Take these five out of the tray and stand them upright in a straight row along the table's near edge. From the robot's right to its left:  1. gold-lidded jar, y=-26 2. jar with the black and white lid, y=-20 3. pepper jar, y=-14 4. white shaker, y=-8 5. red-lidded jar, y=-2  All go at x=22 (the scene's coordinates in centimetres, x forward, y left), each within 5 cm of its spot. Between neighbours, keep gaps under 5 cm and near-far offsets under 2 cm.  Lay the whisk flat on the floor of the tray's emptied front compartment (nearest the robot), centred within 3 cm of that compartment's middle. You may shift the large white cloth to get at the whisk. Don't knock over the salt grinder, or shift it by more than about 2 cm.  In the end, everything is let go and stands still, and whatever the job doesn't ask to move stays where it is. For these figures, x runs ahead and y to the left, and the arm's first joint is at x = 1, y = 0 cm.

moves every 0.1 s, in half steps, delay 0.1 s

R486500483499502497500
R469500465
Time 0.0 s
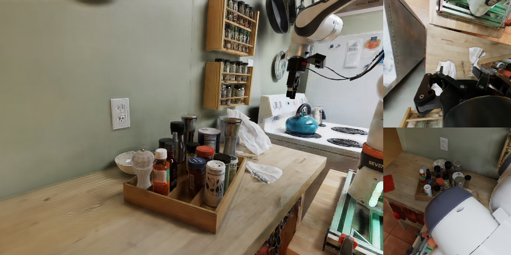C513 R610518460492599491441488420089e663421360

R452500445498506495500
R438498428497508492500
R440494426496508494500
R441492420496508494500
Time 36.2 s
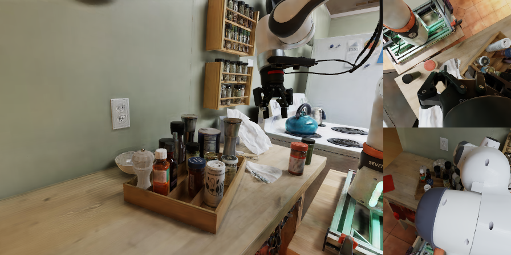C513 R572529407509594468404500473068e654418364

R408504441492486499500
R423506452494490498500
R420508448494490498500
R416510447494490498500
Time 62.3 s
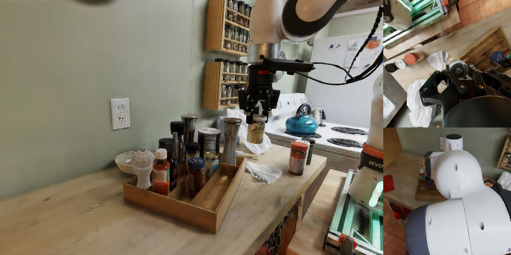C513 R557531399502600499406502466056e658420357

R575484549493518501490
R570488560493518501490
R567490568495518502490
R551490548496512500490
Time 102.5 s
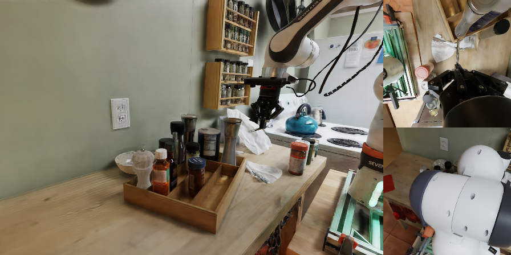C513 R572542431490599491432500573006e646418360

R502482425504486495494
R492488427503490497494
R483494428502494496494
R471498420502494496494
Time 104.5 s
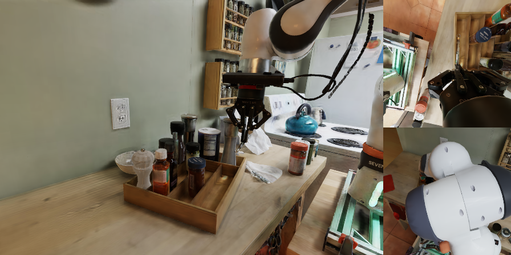C513 R539543383494599489411499545006e641417362

R445532470
R445546481
R445560492
R441574494
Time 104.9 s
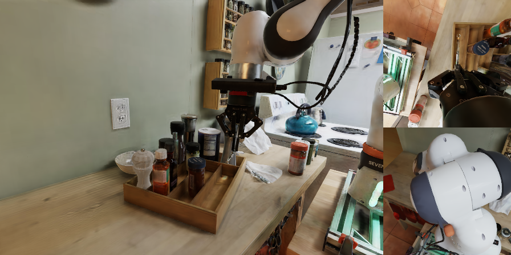C513 R531549376494599489410500543006e630417369

R451562497
R461572499
R469578502
R476572505
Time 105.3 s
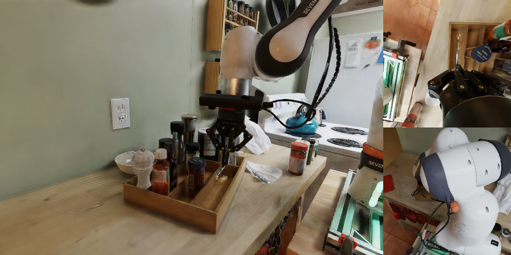C513 R526560375495599489410500543006e618419377

R484572502
R488564503
R491556507
R492548508
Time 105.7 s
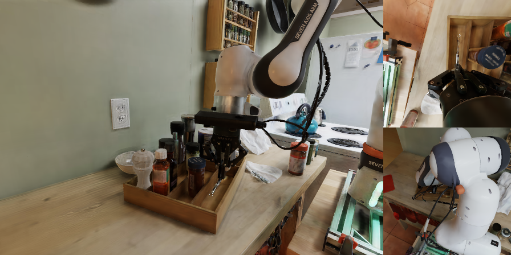C513 R525569375496599489410501543006e610422384

R492536508
R494528504
R495522502
R495518502
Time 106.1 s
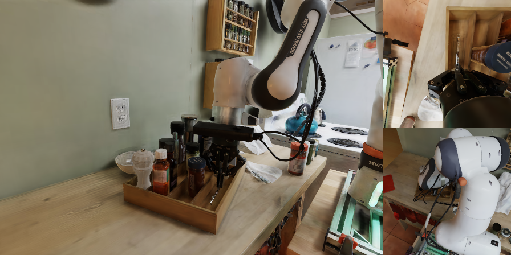C513 R524574375496599488410502543006e605425388

R495516502
R495516502
R494516504
R496510505
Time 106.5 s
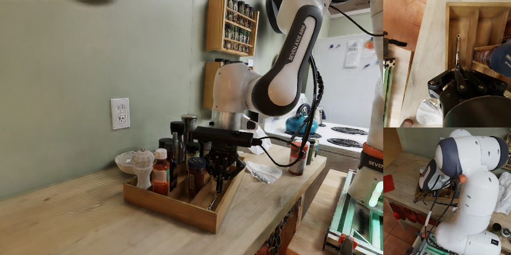C513 R524577375496599488410502543006e603427389

R497504503
R497500503
hold
hold
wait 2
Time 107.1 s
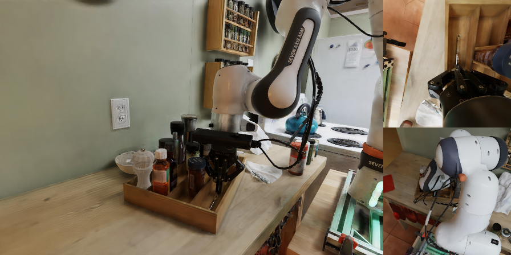C513 R524578375496599489410501544006e602427390

hold
hold
hold
hold
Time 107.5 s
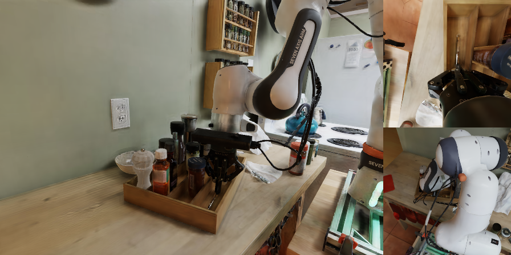C513 R523578375495599490411500545006e602427390

hold
R504500502500500500514
R504500502500498500512
R504498502500498500512
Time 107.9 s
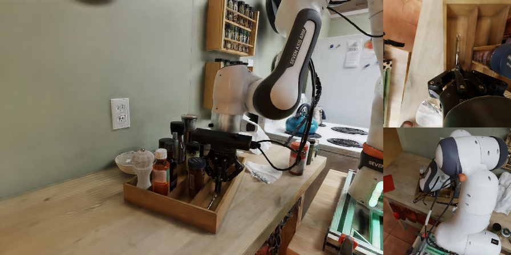C513 R523578375495599490411500545014e602427390

hold
R502476501
R502454501
R502420501
